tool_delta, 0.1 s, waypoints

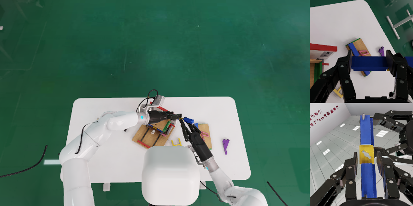R 171 1068 468, -50 -20 84, -73 -42 -53, 33. L 135 1084 510, 73 59 35, 68 -55 -49, 56. Camera 1393, 1 88 47, 100 -1 0

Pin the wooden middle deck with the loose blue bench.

R497499457499500500499 L500500500500501501460
